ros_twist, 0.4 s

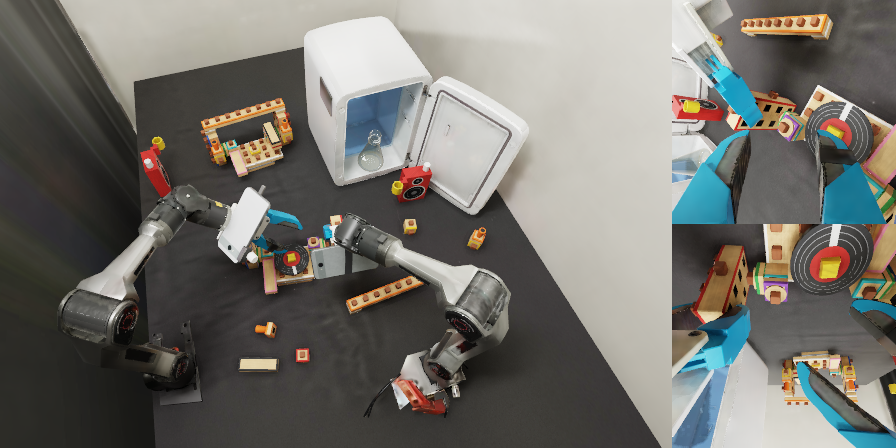R 342 -84 105, 48 7 -87, -14 99 0, 41. L 289 44 160, 7 -70 -71, -54 57 -62, 59. Camera -191 -45 1030, 51 -3 -86, -3 -100 1

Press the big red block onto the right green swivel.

right_twist: {linear: {x: 0.000, y: 0.001, z: -0.003}, angular: {x: -0.01, y: 0.00, z: 0.00}}
right_gripper: {position: 0.000}
left_twist: {linear: {x: 0.040, y: -0.019, z: -0.093}, angular: {x: -0.50, y: 1.26, z: 1.01}}
left_gripper: {position: 0.059}
